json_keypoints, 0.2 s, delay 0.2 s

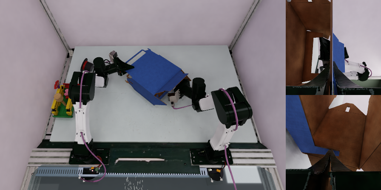R 426 -165 75, 69 64 -34, 23 25 94, 0. L 491 100 122, 37 -93 2, 1 2 100, 3. Camera -163 11 941, 49 3 -87, 0 -100 -3
{"right": {"points": [342.9, -241.5, 115.5, 423.4, -167.1, 65.8, 428.0, -162.2, 84.6]}, "left": {"points": [446.6, 211.8, 119.7, 490.8, 100.5, 133.0, 490.5, 100.0, 110.3]}}

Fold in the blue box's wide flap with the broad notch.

{"right": {"points": [350.5, -233.9, 106.2, 431.7, -160.9, 55.5, 436.7, -156.2, 74.3]}, "left": {"points": [442.9, 205.0, 115.9, 484.1, 92.3, 125.7, 483.9, 92.3, 105.7]}}
